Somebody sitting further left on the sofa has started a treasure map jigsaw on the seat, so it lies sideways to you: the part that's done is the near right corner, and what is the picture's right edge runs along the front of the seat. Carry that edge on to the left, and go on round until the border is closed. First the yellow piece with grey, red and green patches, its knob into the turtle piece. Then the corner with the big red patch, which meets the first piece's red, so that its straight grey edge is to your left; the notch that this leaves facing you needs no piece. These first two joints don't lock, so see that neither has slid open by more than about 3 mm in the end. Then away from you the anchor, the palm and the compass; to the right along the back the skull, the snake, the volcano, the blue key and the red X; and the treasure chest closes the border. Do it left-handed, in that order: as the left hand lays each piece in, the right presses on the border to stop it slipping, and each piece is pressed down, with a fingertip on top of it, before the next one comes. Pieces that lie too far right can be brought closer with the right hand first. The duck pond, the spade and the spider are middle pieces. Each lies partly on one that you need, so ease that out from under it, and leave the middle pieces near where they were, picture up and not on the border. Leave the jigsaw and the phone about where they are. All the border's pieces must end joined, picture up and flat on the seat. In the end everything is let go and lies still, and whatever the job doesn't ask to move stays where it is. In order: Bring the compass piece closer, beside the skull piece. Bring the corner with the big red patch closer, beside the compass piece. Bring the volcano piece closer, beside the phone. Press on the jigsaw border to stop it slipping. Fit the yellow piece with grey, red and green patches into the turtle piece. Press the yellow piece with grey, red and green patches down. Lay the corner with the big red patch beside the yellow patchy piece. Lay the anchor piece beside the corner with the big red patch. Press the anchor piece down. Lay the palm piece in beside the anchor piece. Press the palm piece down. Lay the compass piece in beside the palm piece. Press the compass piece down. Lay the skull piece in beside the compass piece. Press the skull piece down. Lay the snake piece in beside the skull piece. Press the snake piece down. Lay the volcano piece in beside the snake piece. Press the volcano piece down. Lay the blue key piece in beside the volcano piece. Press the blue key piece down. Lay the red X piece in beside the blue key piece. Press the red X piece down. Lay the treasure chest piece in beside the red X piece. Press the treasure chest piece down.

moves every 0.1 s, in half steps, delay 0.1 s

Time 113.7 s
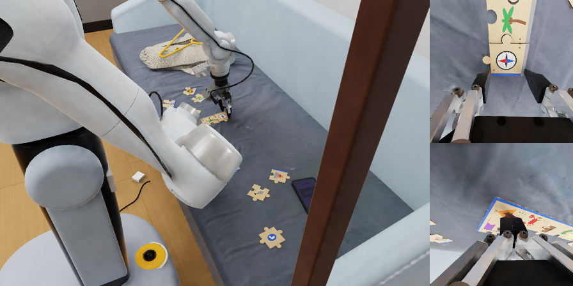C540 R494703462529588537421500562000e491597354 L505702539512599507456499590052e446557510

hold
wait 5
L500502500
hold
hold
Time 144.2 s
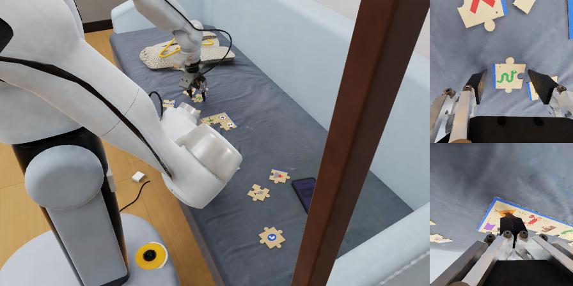C540 R494703462529588537421500562000e491597354 L475702567507599513414500550064e421561524

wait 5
L500500500500500500475
L500500500500500500475
L500500500500500500482
L500500500500500500490
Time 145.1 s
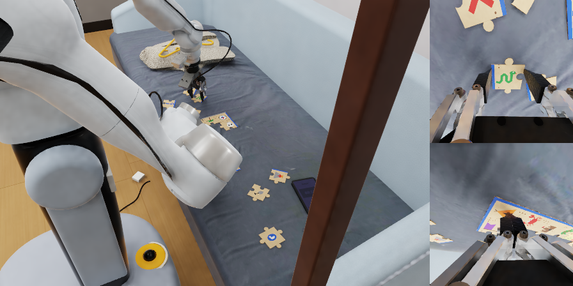C540 R494703462529588537421500562000e491597354 L475702567507599513413500550050e421560524

L500500500500500500490
L500500500500500500490
L510480485499492502490
L521460470497486501490
L543458452497480496490
L545470444499474497490
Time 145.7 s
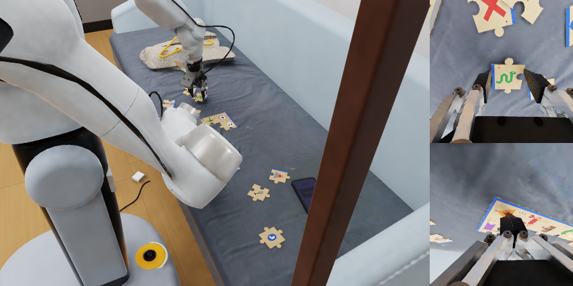C540 R494703462529588537421500562000e491597354 L477698563505599513410499543050e421558525

L539482443498478499490
L543488443498478499490
L546490442498474499490
L542494445498478499490
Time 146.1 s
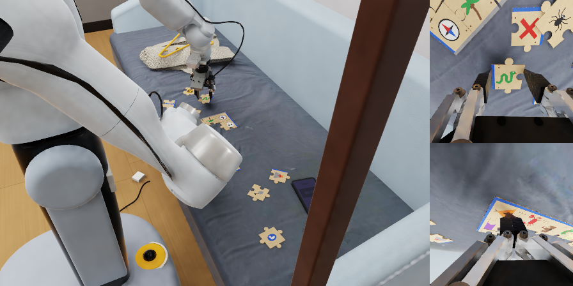C540 R494703462529588537421500562000e491597354 L484695553503599513403499526050e423556525

L540496444498478499490
L540498441500474500490
L539500443500478500490
L540502441498480499490e519524480
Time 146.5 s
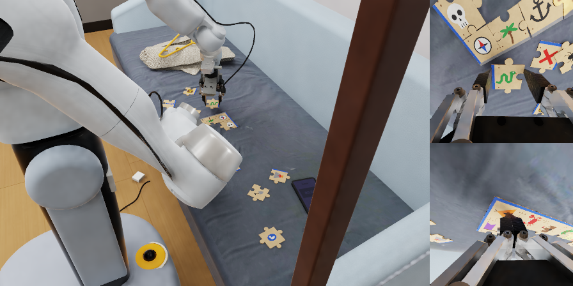C540 R494703462529588537421500562000e491597354 L492694542501599513400500508050e427558522

L540500441500474500490e520526477
L535500446498476499490
L539500443498478499490
L539502448502474501490
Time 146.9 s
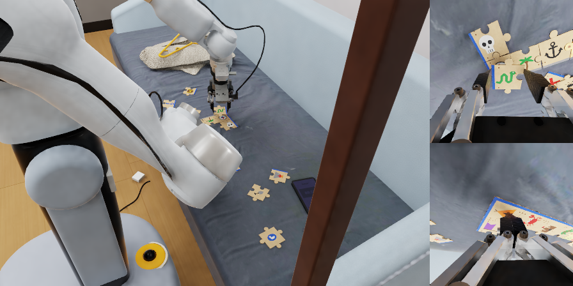C540 R494703462529588537421500562000e491597354 L499694531498599513400500491050e432562518

L537502447500478500490
L538504445500478500490
L534506452502474501490
L537508447500478500490
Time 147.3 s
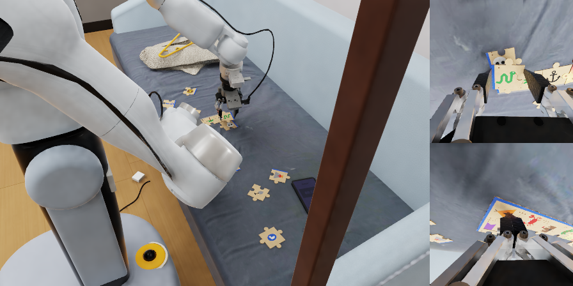C540 R494703462529588537421500562000e491597354 L506695521496599513404499473050e438566512

L522506468500488500490
L514510480500490500490
L512514484500488500490
L513516477500490500490
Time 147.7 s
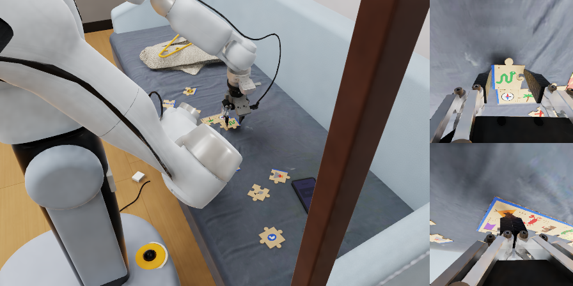C540 R494703462529588537421500562000e491597354 L511697515495599513407499464050e443569506

L513514482502492501490
L511510487502494501490
L510508489500494500490
L506508492
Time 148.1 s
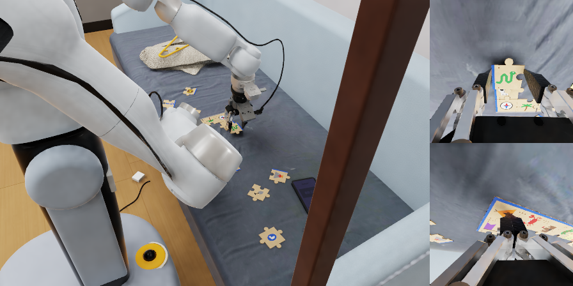C540 R494703462529588537421500562000e491597354 L513699511494599513409499459050e446572501

L506508492500494500490
L507508490500494500490
L506506492
L504502497
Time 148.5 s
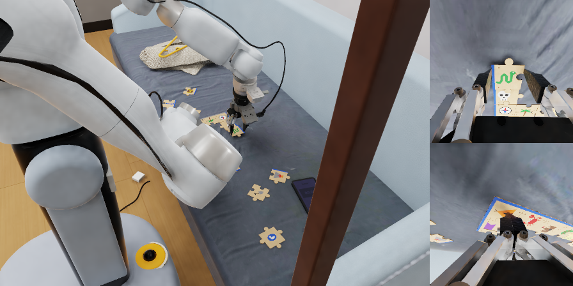C540 R494703462529588537421500562000e491597354 L514701509493599512410499456050e447573498

hold
hold
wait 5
L501500498500498500490
hold
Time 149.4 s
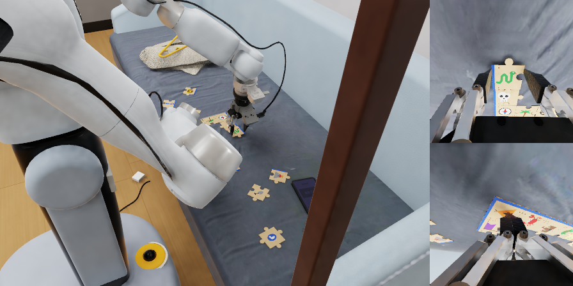C540 R494703462529588537421500562000e491597354 L515701509493599512411499455050e447574497

L501502498
L500506500
L498506499
L498502499
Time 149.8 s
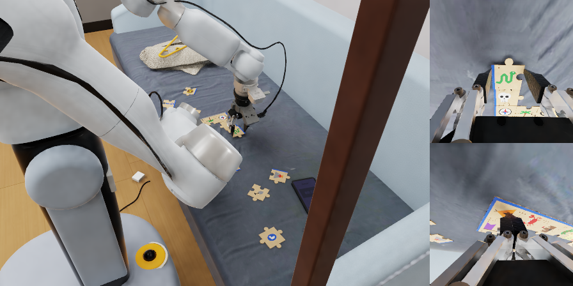C540 R494703462529588537421500562000e491597354 L515701509493599512411499455050e448574497

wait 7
L500502500
hold
hold
hold
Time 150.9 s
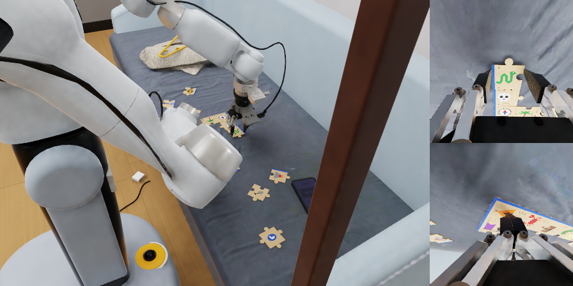C540 R494703462529588537421500562000e491597354 L515702509493599512411499455050e448574497

hold
L501502498
hold
hold
L500502500
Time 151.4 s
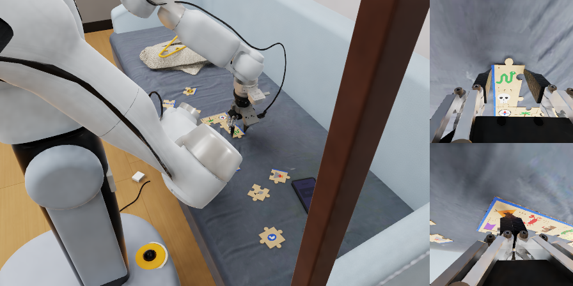C540 R494703462529588537421500562000e491597354 L515702509493599512411499455050e448574496

L500504500
hold
hold
hold
hold
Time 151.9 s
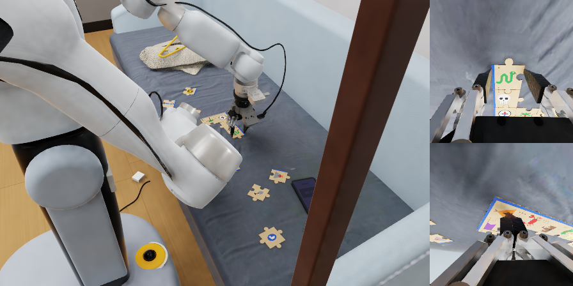C540 R494703462529588537421500562000e491597354 L515702508493599512411499455050e448574496

L500500500500500500514
L500500500500500500511
L500500500500500500508
hold
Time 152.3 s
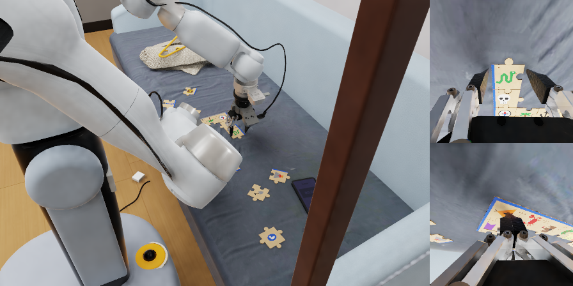C540 R494703462529588537421500562000e491597354 L515702509493599512411499455060e448574496

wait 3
L500492500
L500486500
L497488512500498500460
L490494520500498500460
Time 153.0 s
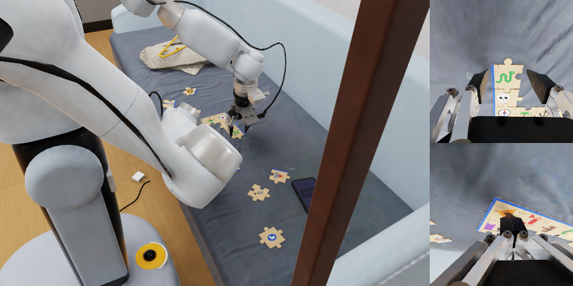C540 R494703462529588537421500562000e491597354 L515701508493599512411499455055e447574497

L488498521500500500468
L492498516500500500488
L496500513
L495502515
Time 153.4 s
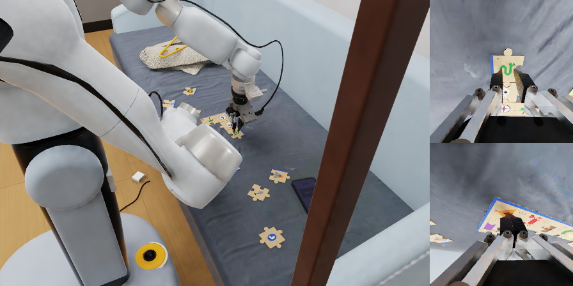C540 R494703462529588537421500562000e491597354 L513701511493599512411499454019e446573499

L493502514
L495504511
L497504505
L498504504
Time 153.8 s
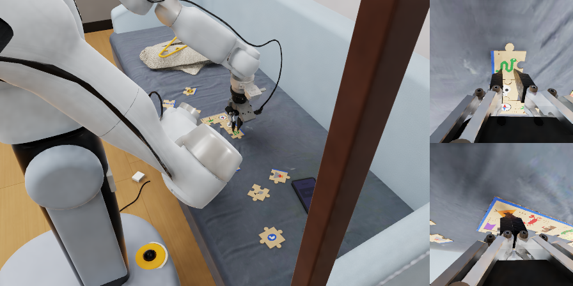C540 R494703462529588537421500562000e491597354 L512701513493599512411499454019e446573500

L497504501
L497504501
hold
hold
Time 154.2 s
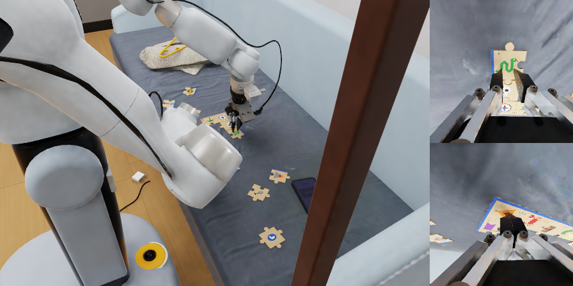C540 R494703462529588537421500562000e491597354 L512702513493599512411499454019e446574499

hold
L500502500
hold
hold
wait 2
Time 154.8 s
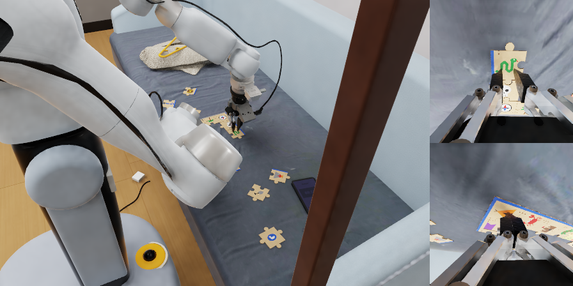C540 R494703462529588537421500562000e491597354 L512702513493599512411499454019e446574499

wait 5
L498496499
L498490499
L507476486499508497500
L518462476496516494500
L516472481496560500540
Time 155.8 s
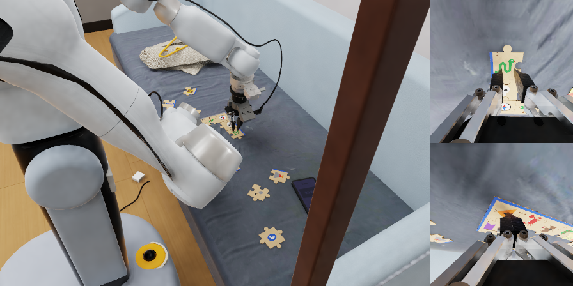C540 R494703462529588537421500562000e491597354 L513699511495599511410500457019e445572501

L506488496496598509540
L495496506498610513535
L498496508500610513516
L499496506500608513506
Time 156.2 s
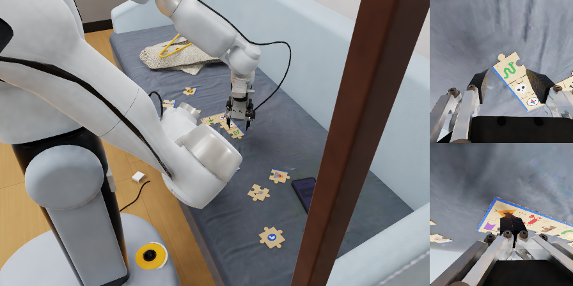C540 R494703462529588537421500562000e491597354 L514697509497599510403495524060e447567503

L501496503499608511500e513484495
L515488483497576501500e503482508
L528484456493542492500
L537484442493534488500
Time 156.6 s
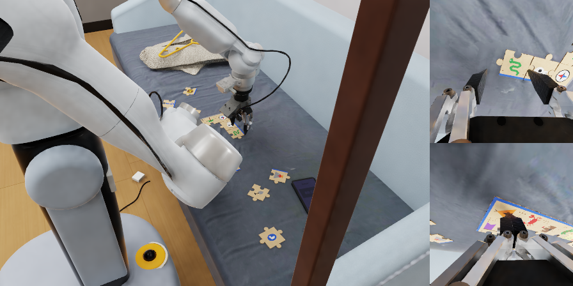C540 R494703462529588537421500562000e491597354 L517696507500600509437493577064e449563503

L534488443494534486500
L532494442495534487500
L534496443495534487500
L537496442498534486500
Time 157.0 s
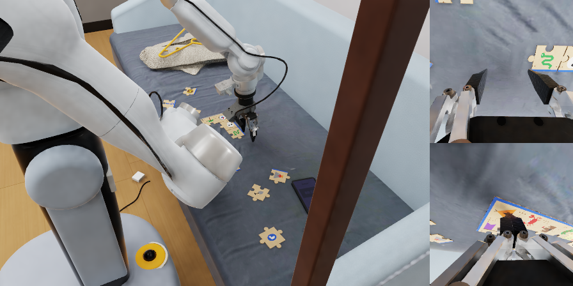C540 R494703462529588537421500562000e491597354 L525695495512599503457502590064e450560504

L537498442498532486500
L536498440499532484500
L535498441499534484500
L534498439501534485500
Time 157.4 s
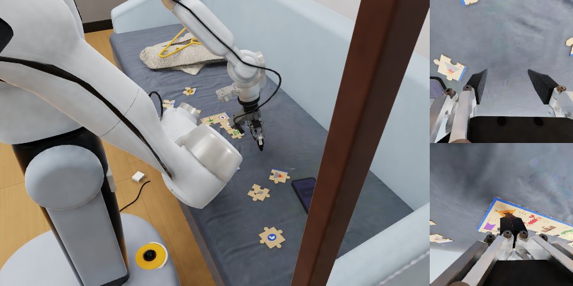C540 R494703462529588537421500562000e491597354 L532694483523597497480507598064e453559501

L537498442502532483500
L537500438502532481500e507512486
L535502441504532482500e503518484
L530506439502528483500
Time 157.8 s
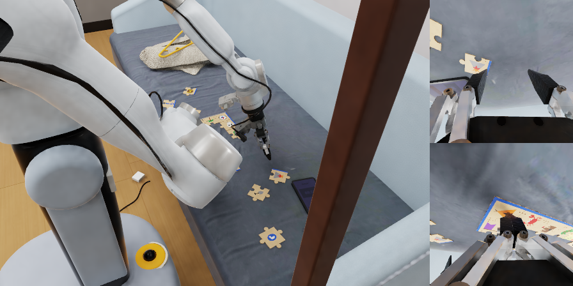C540 R494703462529588537421500562000e491597354 L540694471534594493505506600064e455560498

L528506447501524485500
L522508464503518488500
L516512477504514491500
L510514478503512493500
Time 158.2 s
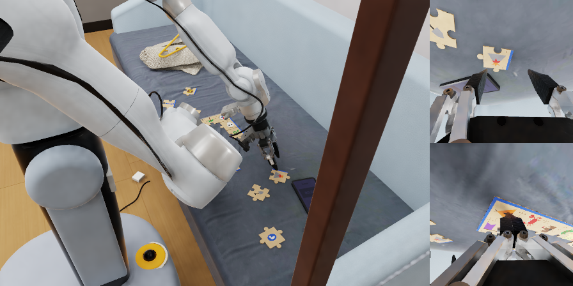C540 R494703462529588537421500562000e491597354 L546695461542590488521504598064e456563494

L507514486503510495500e493526492
L508512488502508496500e489526495
L508508488499504497500
L508506493500504496500
